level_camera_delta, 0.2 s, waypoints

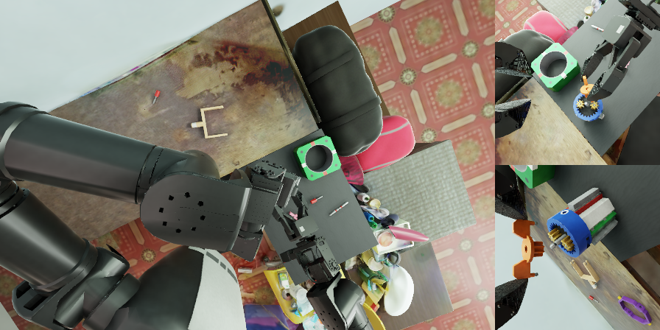R 105 654 -145, -40 47 78, -81 -59 -6, 76. L 91 516 -75, 31 95 1, -90 29 33, 30. Camera 819, 0 99 -11, 100 0 0

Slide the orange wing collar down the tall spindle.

R492496505499493482459 L500500500
